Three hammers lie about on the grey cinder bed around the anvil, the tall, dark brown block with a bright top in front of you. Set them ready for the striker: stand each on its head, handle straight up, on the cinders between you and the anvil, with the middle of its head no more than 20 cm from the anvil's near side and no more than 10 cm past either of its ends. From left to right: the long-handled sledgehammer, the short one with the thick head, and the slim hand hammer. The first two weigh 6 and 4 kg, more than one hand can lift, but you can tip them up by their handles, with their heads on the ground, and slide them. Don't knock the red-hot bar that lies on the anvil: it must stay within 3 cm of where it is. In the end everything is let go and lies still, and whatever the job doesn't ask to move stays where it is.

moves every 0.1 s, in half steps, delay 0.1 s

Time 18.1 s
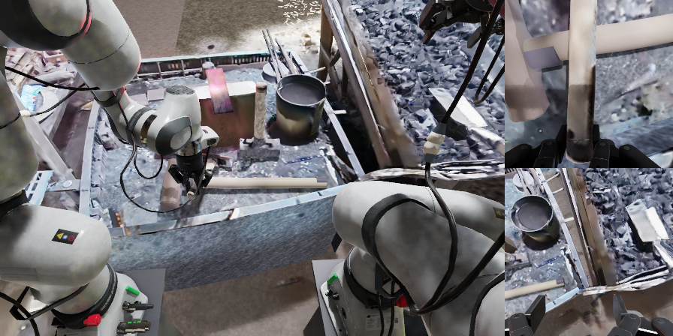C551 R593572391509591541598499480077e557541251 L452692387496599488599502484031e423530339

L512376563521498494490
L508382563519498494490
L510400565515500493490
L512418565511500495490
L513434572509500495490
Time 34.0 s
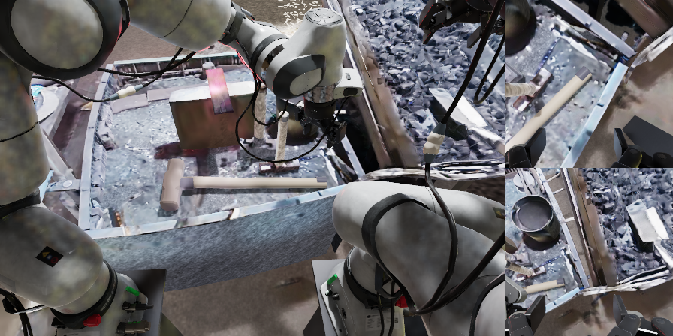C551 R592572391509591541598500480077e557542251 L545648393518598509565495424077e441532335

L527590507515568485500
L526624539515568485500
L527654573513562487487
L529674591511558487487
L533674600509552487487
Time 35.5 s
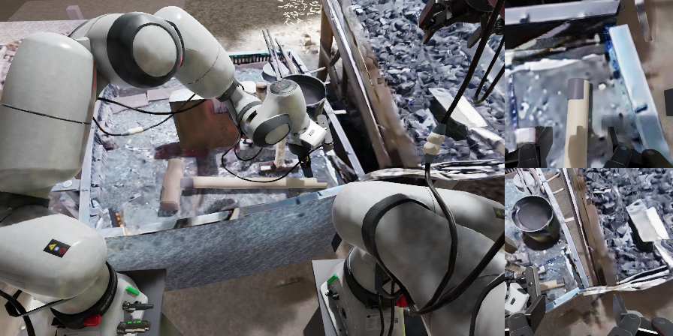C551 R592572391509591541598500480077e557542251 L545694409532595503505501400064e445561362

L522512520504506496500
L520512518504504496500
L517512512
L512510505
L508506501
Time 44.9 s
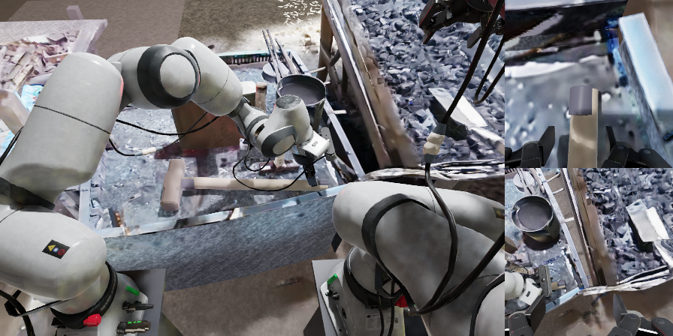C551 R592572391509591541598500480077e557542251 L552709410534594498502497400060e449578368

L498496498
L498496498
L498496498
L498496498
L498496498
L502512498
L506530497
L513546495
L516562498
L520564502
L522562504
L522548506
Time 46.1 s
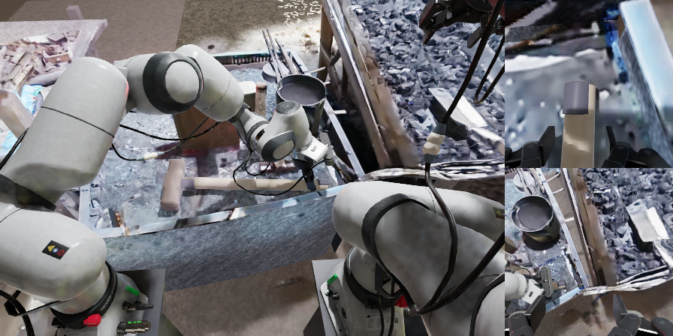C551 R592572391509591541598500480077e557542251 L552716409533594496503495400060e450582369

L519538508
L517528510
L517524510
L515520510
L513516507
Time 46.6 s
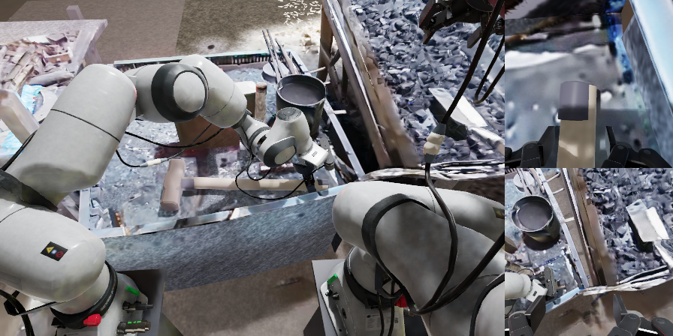C551 R592572391509591541598500480077e557542251 L553721409533594496503495400060e452586369

L513514507504504498460
L511512507504504498460
L511510507504504498460
L510512505504504498460
L510512503504504498460
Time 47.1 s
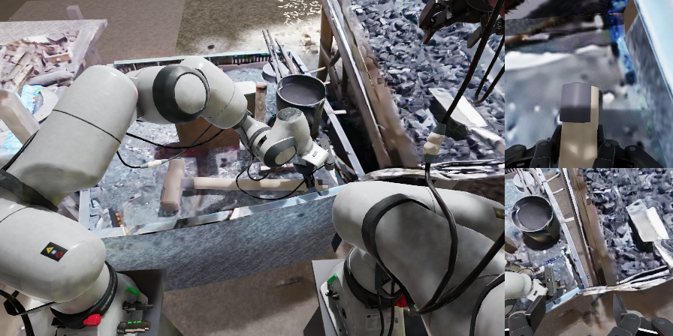C551 R592572391509591541598500480077e557542251 L553721409534594496504495400040e452587369

L510512503504504498460
L510510503504504498460
L510510503
L510510503
L510510503
L510510503
L510510503
L510510503
L510510503
L510510503
L510510503
L510510503
L510510503
L510510503
L510512503
L510510503
L510510503
L510510503
L510510503
L510510503504502498514
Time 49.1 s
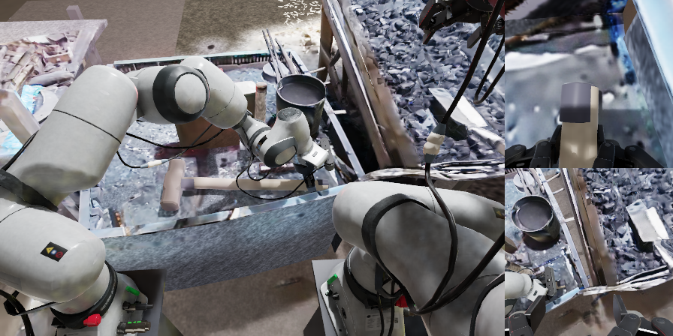C551 R592572391509591541598500480077e557542251 L553721409534594496503495400040e452587369

L510510503504502498510
L510510503504502498510
L510510503504502498506
L506506501
hold
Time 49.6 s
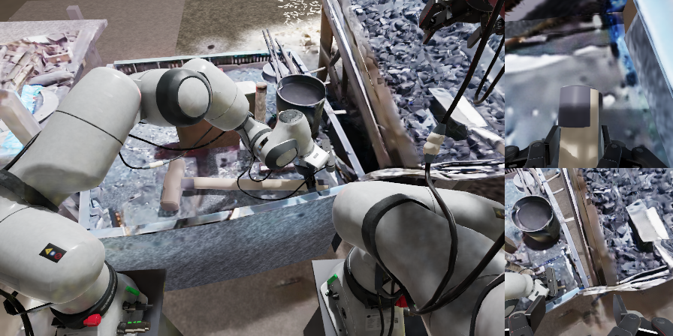C551 R592572391509591541598500480077e557542251 L555722409534594498502497400050e453588368

L496500502
L494500501
L494500499
L496500500
L496500500
L496500500
L496500500
L496500500
L496500500
L496500498
L496500498
L498500496
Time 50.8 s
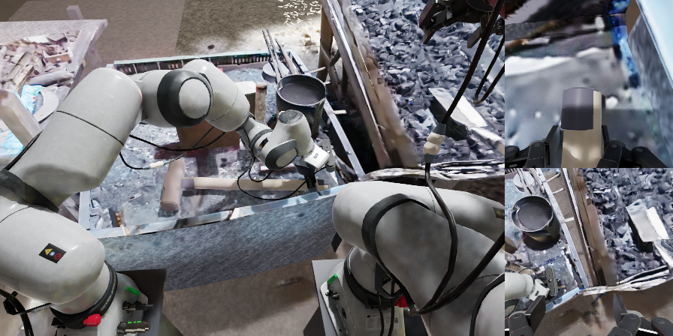C551 R592572391509591541598500480077e557542251 L555722410534594498502498400050e453589368

L498500496
L498500496
L498500496
L498500496
L498500496
L498500496
L498500496498500502460
L498500496498500502460
L498500496498500502460
L497504494498500502460
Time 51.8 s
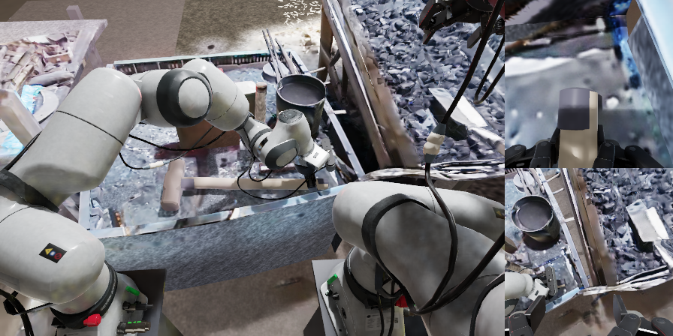C551 R592572391509591541598500480077e557542251 L555722410535594498502497400040e453589368

L497502494498500502460
L497502494498500502460
L497502494
L497502494
L497502494
L496502496
L496502496
L496502496
L496502498
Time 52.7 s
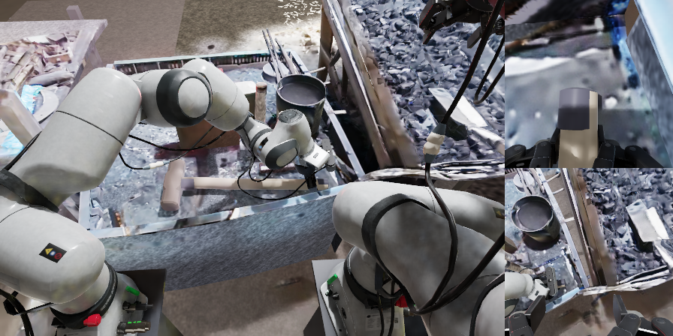C551 R592572391509591541598500480077e557542251 L555722410534594498502497400040e453588369

L496502498
L496502498
L498502498
L498502498
L498502498
L498502498
L498502498
L498502498
L498502498
L498502498
L496492498
L496480498500498498490
L494458499501498494490
L492438499501498490490
L490412503501498486490
L487392509504498484490
L483378510506498482490
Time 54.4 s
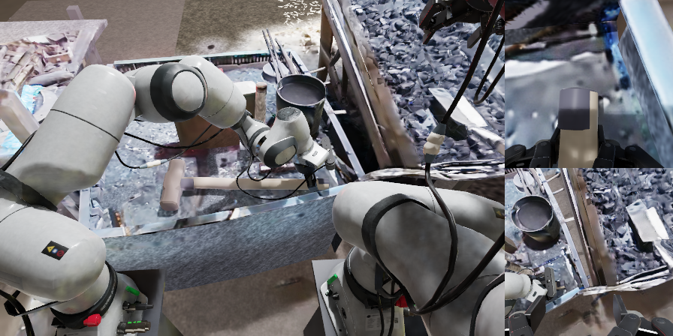C551 R592572391509591541598500480077e557542251 L555717408538593495501494400040e449585370

L481368514508496483490
L474356516508496481490
L470350517510496481490
L464344517510496481490
L458340516512496481490
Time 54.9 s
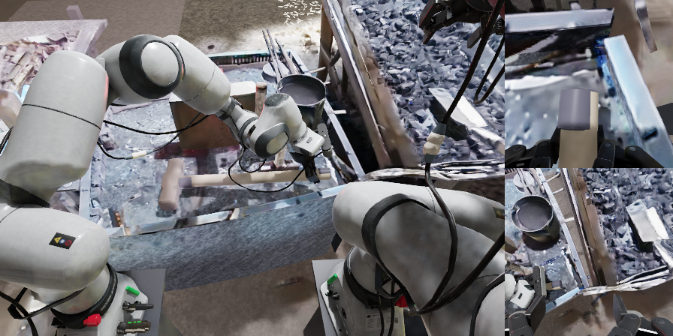C551 R592572391509591541598500480077e557542251 L553699408547588495500494400040e438574371

L452336517512496481490
L446334517514496481490
L440336518514496481490
L436340520514494483490
L434350522513494485490
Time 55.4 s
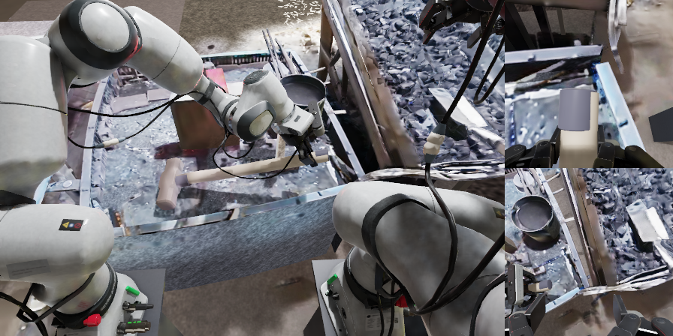C551 R592572391509591541598500480077e557542251 L546676407556583495500495400040e422561369

L432358522511494487490
L429368523511494489490
L429374525511492489490
L429382527511492491490
L429388529511490493490
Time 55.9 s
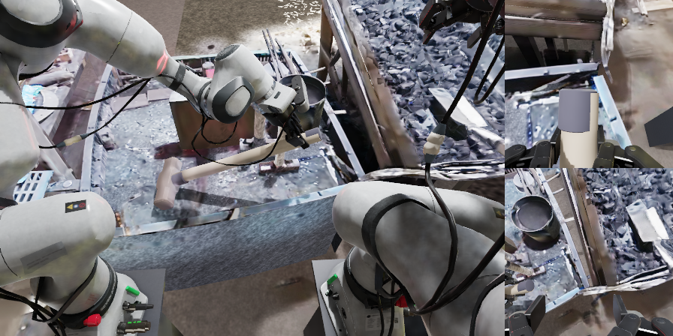C551 R592572391509591541598500480077e557542251 L536655407563578497499496400040e404552364

L426392533509490495490
L424396537508488497490
L422400541508488497490
L421402545508486497490
L419406546508484497490e447448423
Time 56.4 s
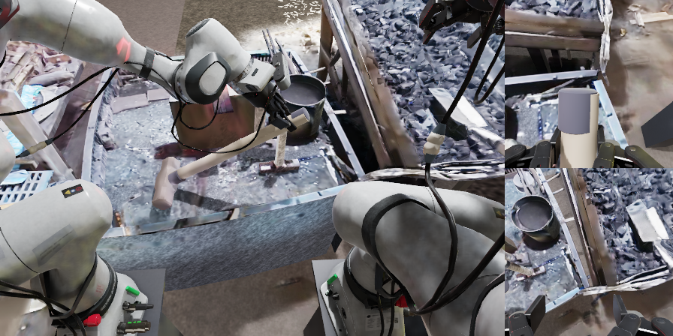C551 R592572391509591541598500480077e557542251 L524639408566575498500496400040e388547355

L417408548508484499490e449450421
L415412548508484499490
L413414548508482501490
L409416549508482499490
L407418549508480499490
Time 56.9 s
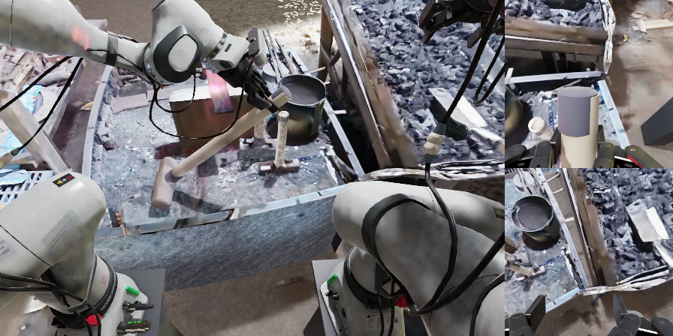C551 R592572391509591541598500480077e557542251 L510625411567574501504497400040e375544344

L401418547506480499490
L397418544506482499490
L390418540504482496490
L384418537502482496490
L375418530503482494490
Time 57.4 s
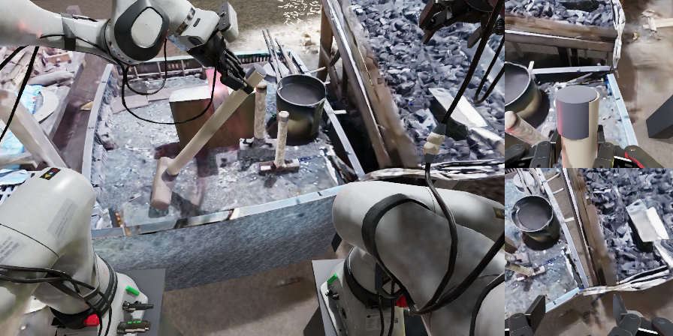C551 R592572391509591541598500480077e557542251 L493612415565576507511500401040e365542329

L369420526501482492490
L364422519501484490490
L360426513501484490490
L359432504501486490490
L357436500501486490490
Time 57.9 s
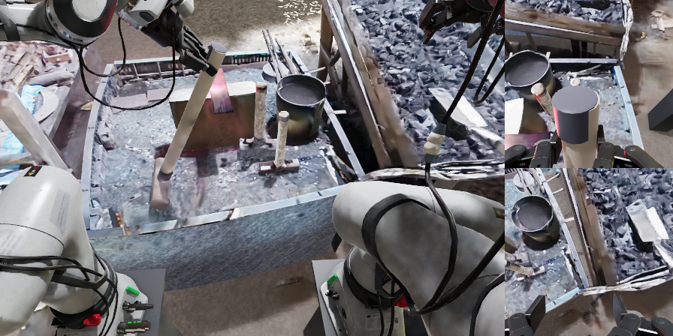C551 R592572391509591541598500480077e557542251 L469600415564576511517500402040e354545312

L358442494503488492490
L360448491503490492490
L361454487503492492490
L363458483503492492490
L367464483501494494490
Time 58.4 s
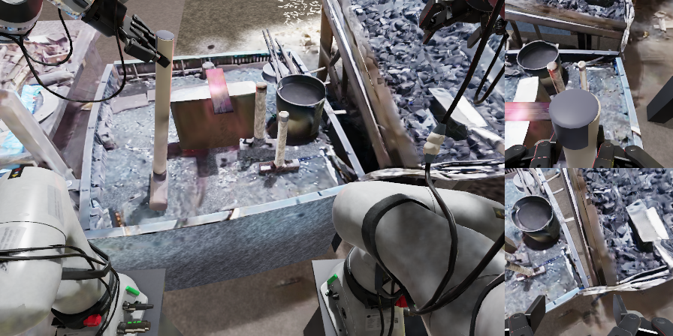C551 R592572391509591541598500480077e557542251 L442593411565575514520500402040e346553295

L371468486501494494490
L382472491501494494490
L392476492501494494490
L415478490501498494490
L431480489
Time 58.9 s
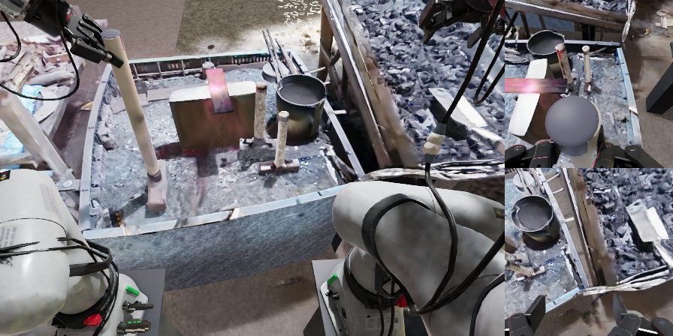C551 R592572391509591541598500480077e557542251 L419591407564575515523500403040e344559283

L453480489503502494490
L469478491503502494490
L485478492503502494490
L488478495503502494490
L490478495
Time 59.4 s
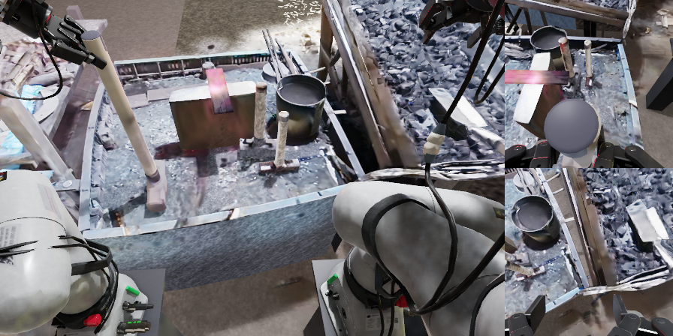C551 R592572391509591541598500480077e557542251 L413591406564575516523500403040e343561282

L490478495
L490478495
L490478495
L490478495
L490478495
L490478495
L490478495
L490478495
L490478495
L490478495
L495478514496502496490
L501478530490502495490
L509478551484502496490
L517478570478502498490
L519478590476496500490
L518476606472492501490
L517476614476484500460
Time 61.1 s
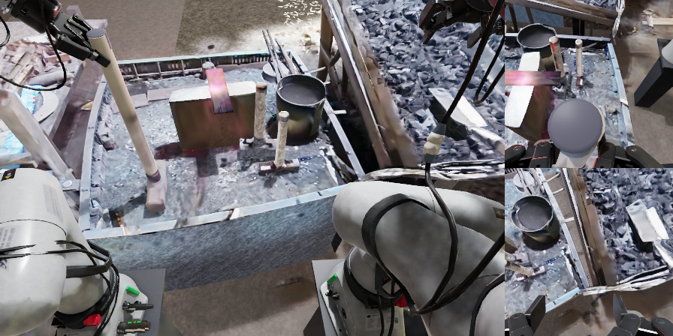C551 R592572391509591541598500480077e557542251 L416591410565576504516491402042e342559291

L517476616480478500460
L510480599486468501460
L506482583490460499490
L499484572494454497490
L495484568496448498490
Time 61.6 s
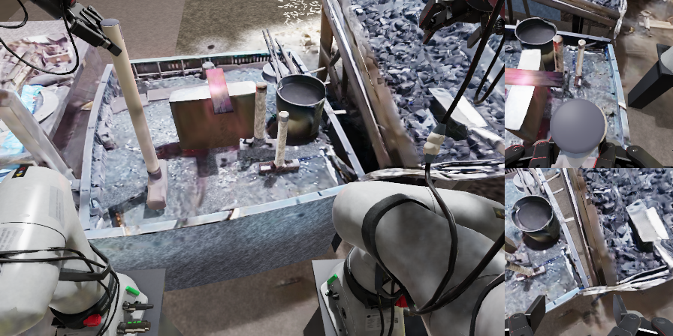C551 R592572391509591541598500480077e557542251 L419591418564577501522483404042e345555301

L494484564498446496490
L494484562498446498490
L494484562500446498490
L492484562500446498490
L492484564500444498490
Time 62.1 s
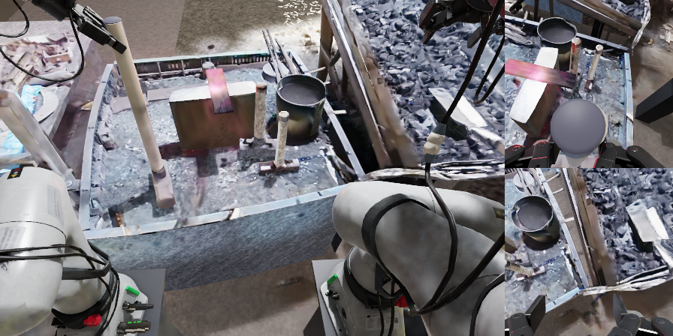C551 R592572391509591541598500480077e557542251 L421590420563577512539482410043e346552296

L488484563500444498490
L486484565500444498490
L484484567502442498490
L480484566502442498490
L477484568502440498490
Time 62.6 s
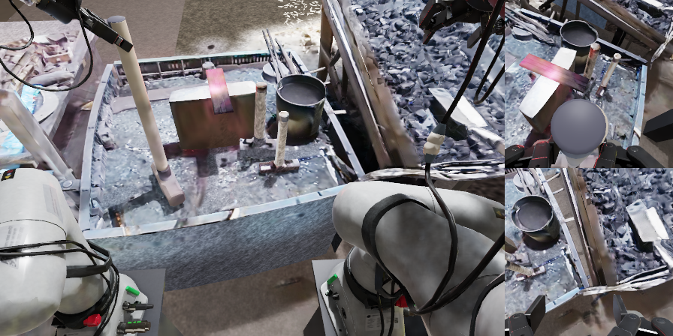C551 R592572391509591541598500480077e557542251 L423591421559577524557482420043e350548290

L473484568502438498490
L471484570502436498490
L469484569504434498490
L465484569504434498490
L468484557508440501490
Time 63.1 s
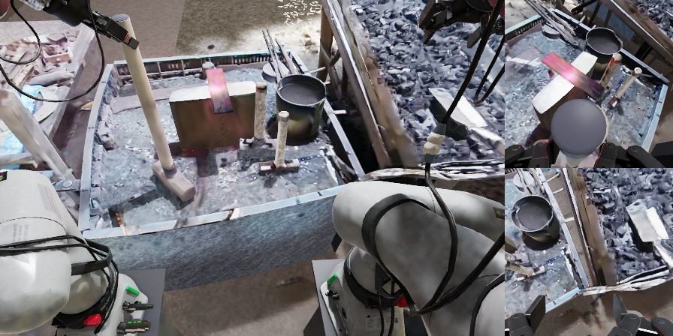C551 R592572391509591541598500480077e557542251 L425591424551577538575481436043e356543284

L473486546510444503490
L486488519517456510490
L499490494523466514490
L500492484527472517490
L496490482529478517490
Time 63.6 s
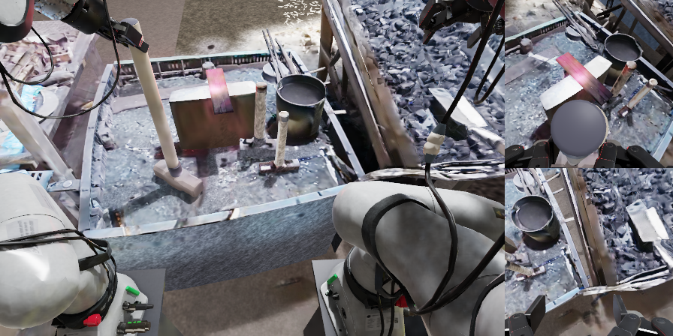C551 R592572391509591541598500480077e557542251 L432592419539578549585489448042e364538276

L481486492527482511490
L488484495522486504460
L492484501514490499460
L493482505510494497460
L493482509508494497490
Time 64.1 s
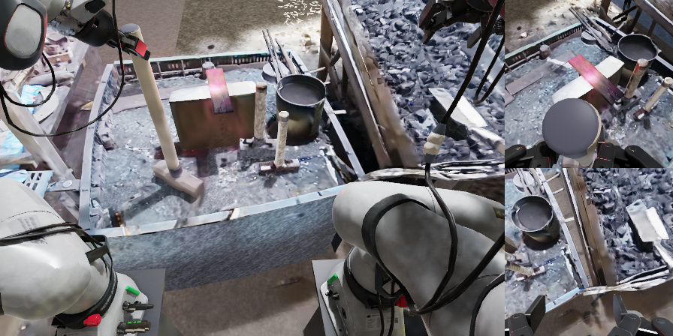C551 R592572391509591541598500480077e557542251 L431592416531576557588500453040e370537268

L493484511508494497490
L493484511508494497490
L493484511508496497490
L493484511508496497490
L493484511508496497490
L493484511508496497490
L493484511509496495490
L493484511508496497490
L493484511508496497490
L493484511508496497490
L493482511508496497537
L493484511508496497537
L493484511508496497537
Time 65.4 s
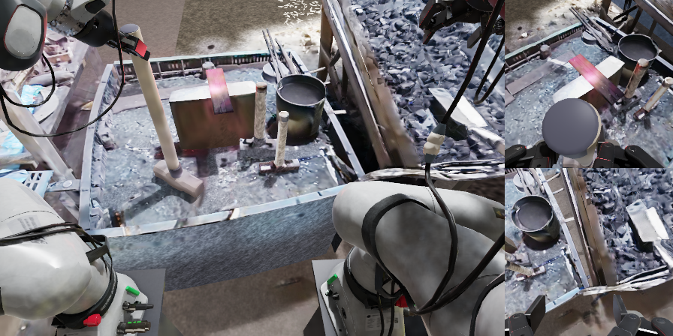C551 R592572391509591541598500480077e557542251 L431593415530576557588500453046e370537267

L495476514511494495531
L496462522513494493519
L500460520511496493507
L503468514509498495500
L501478508
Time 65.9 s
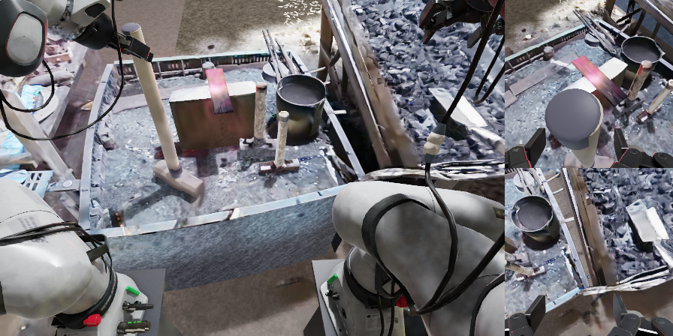C551 R592572391509591541598500480077e557542251 L430592416530574560589501455077e371537266

L501484506
L502492504
L502498502
hold
L504502500
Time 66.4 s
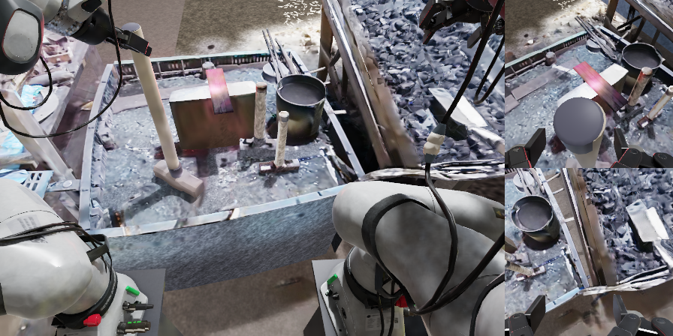C551 R592572391509591541598500480077e557542251 L430590417530573562589501455077e370539265

L499490490
L492476479
L482454460
L474434439
L467420424
L462414416e463588424
L465426422e468580437
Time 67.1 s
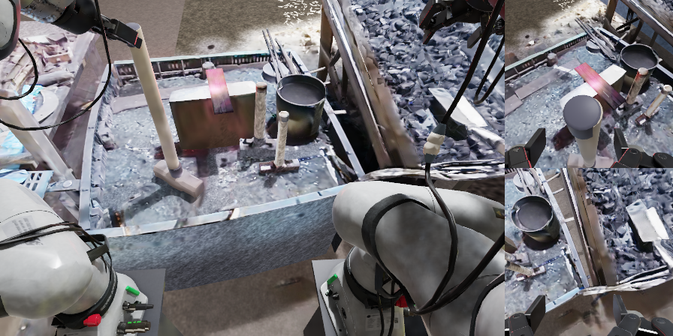C551 R592572391509591541598500480077e557542251 L426579410530573562589501455077e366545259

L473440431
L483460448
L490476463
L496490476
L502500484e498504498
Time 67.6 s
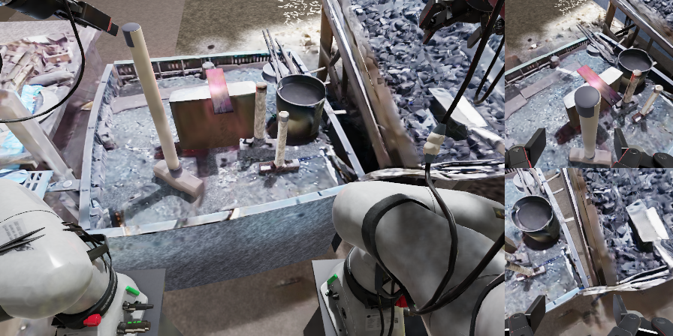C551 R592572391509591541598500480077e557542251 L421570402531571563589501455077e362556252

L503504488494502501500e500500500
L503504488
L505502490
L505502490
L507500491
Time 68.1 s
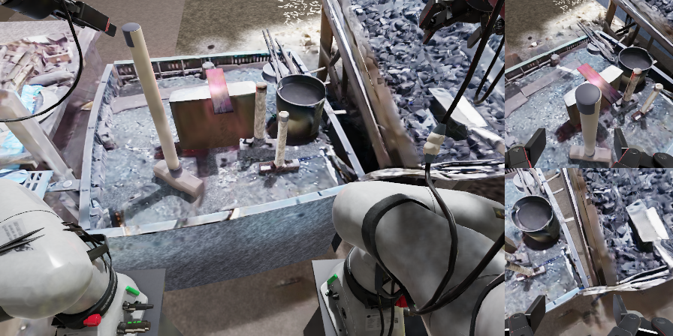C551 R592572391509591541598500480077e557542251 L421570401530572562590500456077e362556252

L507500493
L507498495
L506498497
L504500496
hold
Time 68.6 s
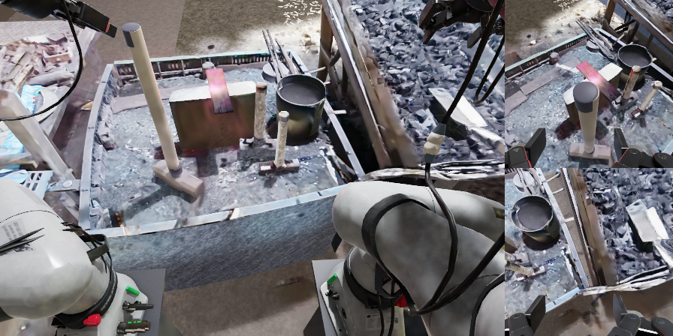C551 R592572391509591541598500480077e557542251 L421570400531573561589500455077e362556252

hold
hold
hold
hold
hold
hold
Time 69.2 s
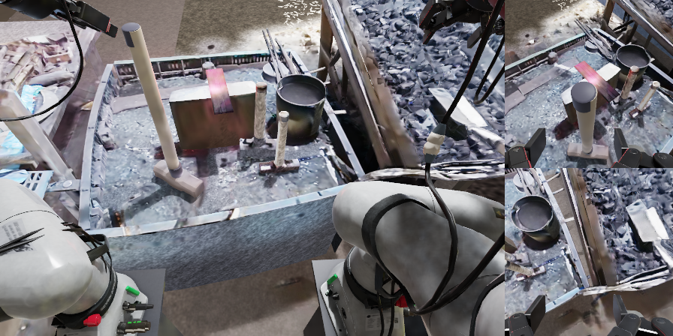C551 R592572391509591541598500480077e557542251 L422570400531573561589500455077e362556252

hold
hold
hold
hold
hold
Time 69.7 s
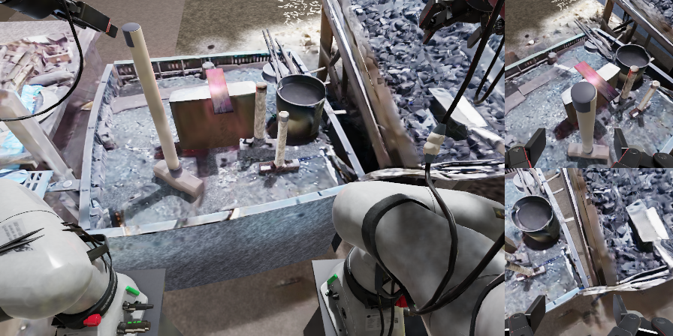C551 R592572391509591541598500480077e557542251 L422570400531573561589500454077e362556252

hold
hold
hold
hold
hold
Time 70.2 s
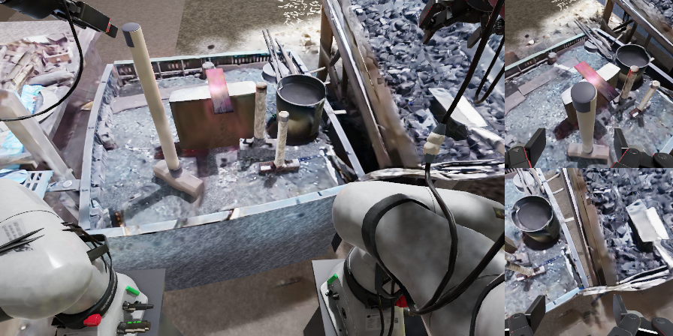C551 R592572391509591541598500480077e557542251 L422570400531573561589500454077e362556252

done
